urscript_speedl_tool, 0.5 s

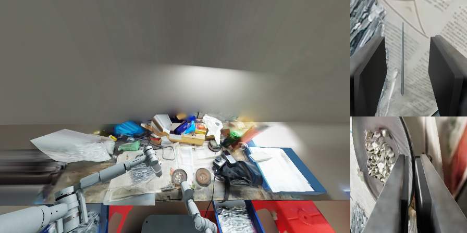R 53 944 249, -21 68 70, 19 73 -66, 4. L -135 886 317, 2 100 0, 66 -2 -75, 30. Base. Camera 971, 0 71 70, 100 0 0

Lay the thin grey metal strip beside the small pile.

speedl(in_tool([0.000, 0.004, 0.004, 0.00, 0.00, 0.00]), a=5) # right
rq_move(255) # right
speedl(in_tool([-0.007, -0.011, 0.001, 0.05, -0.03, 0.07]), a=5) # left
rq_move(164) # left
set_base([0.000, 0.000, 0.000])
